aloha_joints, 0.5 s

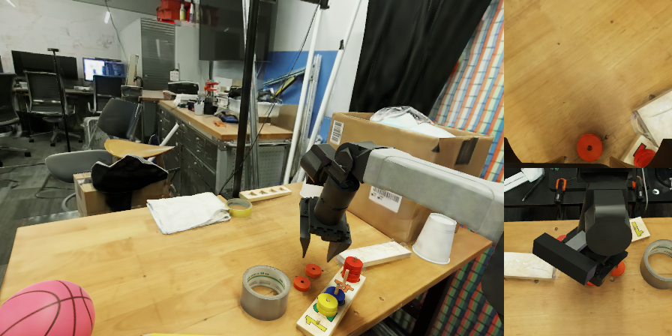R joints 1 128 129 -69 12 34, 484 -4 52, 37 -20 -91, -56 -82 -5, 52. Camera 139 409 409, 80 -51 -32, -51 -85 10
[0.015, 2.235, 2.257, -1.209, 0.207, 0.587, 0.70]

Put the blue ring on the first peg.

[0.053, 2.026, 2.191, -1.362, 0.267, 0.792, 0.69]
